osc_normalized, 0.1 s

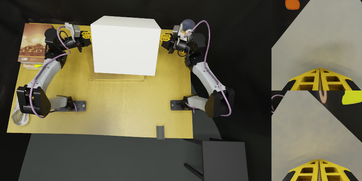R 312 -164 568, 34 94 0, 94 -34 -10, 0. L 325 183 559, 32 -95 -2, -94 -32 12, 0. Camera -115 -3 1300, 20 -4 -98, -1 -100 4

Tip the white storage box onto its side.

[-0.003, 0.001, 0.000, 0.000, 0.000, 0.000, 1.00, -0.004, -0.001, 0.000, 0.000, 0.000, 0.000, 1.00]
